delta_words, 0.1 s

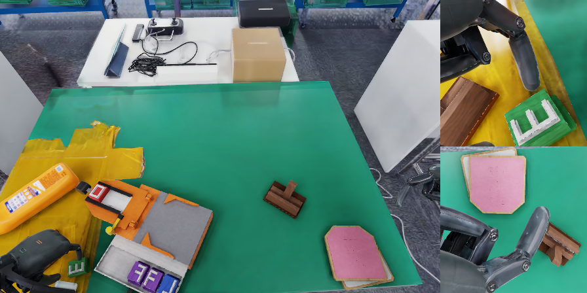R 317 380 145, -52 70 -48, -33 35 88, 62, tips 90 120 71, 58 148 148, 33 95 74, 11 104 76, -11 113 68. L -368 681 130, 12 99 -8, -67 2 -75, 45, tips 52 -122 98, 3 -143 151, -10 -96 73, -31 -98 75, -50 -97 68. Camera 734, 1 81 59, 100 -1 0

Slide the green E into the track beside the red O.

R right 0 tipaway 0 close 1t500500500i500500500r500500500 L left 6 up 2 away 2 cw 17 tipleft 1 open 5i500500500m500500500
